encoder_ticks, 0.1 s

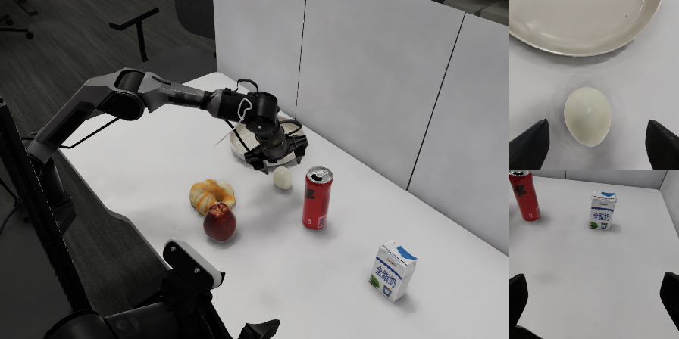R joints 3 -3 -26 2 59 -7, 112 -302 247, 88 5 -48, 9 -99 6, 100. L joints -39 139 -121 26 65 -110, 472 39 77, 41 16 -90, 83 -48 29, 70. Camera -78 -580 764, 46 61 -65, 80 -60 0
2088,2016,1757,2072,2725,1973,100,1603,3626,672,2344,2788,802,70

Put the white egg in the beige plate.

2088,2016,1757,2072,2725,1973,100,1607,3682,617,2342,2822,798,70
